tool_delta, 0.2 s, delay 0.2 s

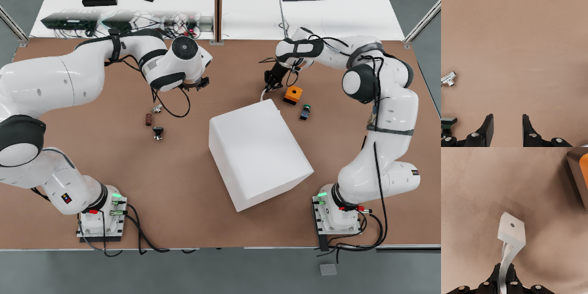R 275 1088 815, -34 91 -24, 57 0 -82, 10. L -99 824 622, -3 94 34, 100 0 7, 34. Camera 1130, 2 92 40, 100 -2 0

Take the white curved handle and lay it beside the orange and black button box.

R513493512500499496490 L500500500500500500501
